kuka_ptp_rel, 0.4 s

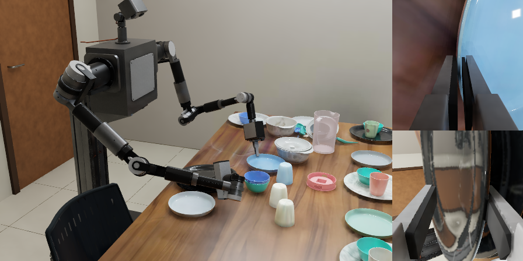R joints 145 -85 -122 -30 86 107 -21, 455 -80 66, -53 71 -46, 27 -37 -89, 29. L joints -102 -81 104 -103 -26 92 -58, 547 346 35, 26 -33 -91, 56 -71 42, 2. Camera 946 -1679 907, -32 88 -34, 94 34 0

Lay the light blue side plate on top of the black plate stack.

R: PTP_REL {A1 -0.98, A2 0.22, A3 -0.92, A4 -5.49, A5 -1.94, A6 -1.48, A7 3.05}
R: GRIP(60.2)
L: PTP_REL {A1 -0.59, A2 -0.07, A3 0.15, A4 -2.17, A5 -0.12, A6 2.45, A7 -1.30}
L: GRIP(0.0)
